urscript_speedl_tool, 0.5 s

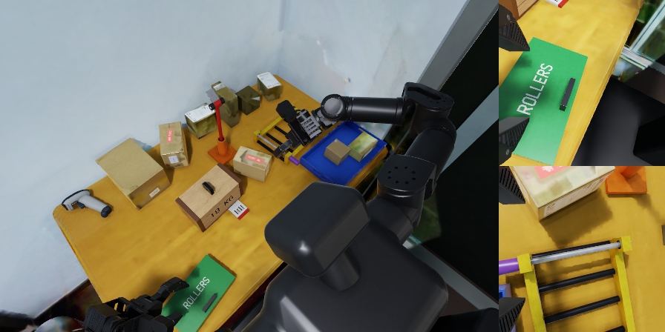R 152 895 689, -19 95 26, 80 -1 59, 108. L -197 895 134, 43 82 38, -21 50 -84, 83. Camera 1002, 0 83 56, 100 0 0

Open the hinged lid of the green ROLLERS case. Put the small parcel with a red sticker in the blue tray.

speedl(in_tool([0.060, -0.129, 0.012, 0.19, 0.00, -0.53]), a=5) # right
rq_move(1) # right
speedl(in_tool([0.060, -0.006, 0.040, -0.58, -0.14, 0.31]), a=5) # left
rq_move(60) # left
